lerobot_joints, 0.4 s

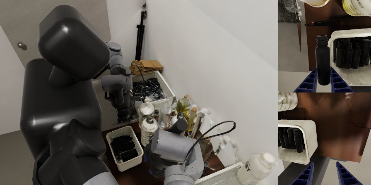R joints -46 -88 44 -135 -98 69 -34, 216 -191 198, -6 30 -95, 0 -95 -30, 39. L joints -68 43 -65 -137 71 105 -14, 199 97 165, 6 8 -99, -5 -100 -9, 23. Camera 65 -454 906, 28 66 -70, 92 -39 0
{"right_j1.pos": -46.3, "right_j2.pos": -88.2, "right_j3.pos": 44.4, "right_j4.pos": -135.1, "right_j5.pos": -98.1, "right_j6.pos": 68.9, "right_j7.pos": -34.2, "right_grip.pos": 38, "left_j1.pos": -67.9, "left_j2.pos": 43.0, "left_j3.pos": -64.7, "left_j4.pos": -137.1, "left_j5.pos": 71.4, "left_j6.pos": 104.8, "left_j7.pos": -13.6, "left_grip.pos": 22}

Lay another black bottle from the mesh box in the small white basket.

{"right_j1.pos": -46.3, "right_j2.pos": -88.2, "right_j3.pos": 44.4, "right_j4.pos": -135.1, "right_j5.pos": -98.1, "right_j6.pos": 68.9, "right_j7.pos": -34.2, "right_grip.pos": 39, "left_j1.pos": -70.6, "left_j2.pos": 30.2, "left_j3.pos": -79.2, "left_j4.pos": -131.0, "left_j5.pos": 63.2, "left_j6.pos": 99.5, "left_j7.pos": -23.7, "left_grip.pos": 10}
